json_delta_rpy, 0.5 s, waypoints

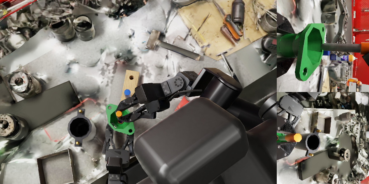R 255 41 216, 14 75 -65, 98 -18 1, 18. L 260 51 51, 81 -53 -26, -55 -84 0, 50. Camera 99 71 1203, 19 -11 -98, -49 -87 0

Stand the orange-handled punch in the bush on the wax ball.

{"right": {"position": {"x": 0.7, "y": 0.8, "z": -24.7}, "rotation": {"roll": 0.1, "pitch": 0.2, "yaw": -0.6}, "grip": 0.00}, "left": {"position": {"x": -0.6, "y": 1.0, "z": -1.9}, "rotation": {"roll": -0.5, "pitch": 0.5, "yaw": 0.4}, "grip": 0.07}}
